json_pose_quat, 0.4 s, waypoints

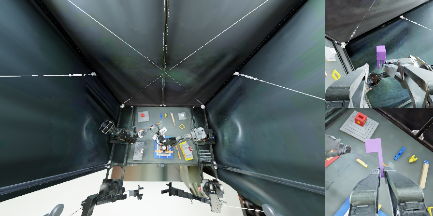R 38 64 284, 70 36 -61, 59 -77 22, 3. L 36 141 274, 59 -77 23, -41 -4 91, 45. Camera -180 15 1234, 43 -1 -90, 1 -100 1
{"right": {"position": [0.038, 0.064, 0.284], "rotation": [0.041, -0.833, -0.334, -0.439], "gripper": 0.003}, "left": {"position": [0.036, 0.141, 0.274], "rotation": [0.687, 0.613, 0.092, 0.380], "gripper": 0.045}}

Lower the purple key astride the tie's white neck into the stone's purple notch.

{"right": {"rotation": [0.041, -0.833, -0.334, -0.438], "gripper": 0.000}, "left": {"position": [0.064, 0.108, 0.283], "rotation": [0.678, 0.609, 0.097, 0.400]}}
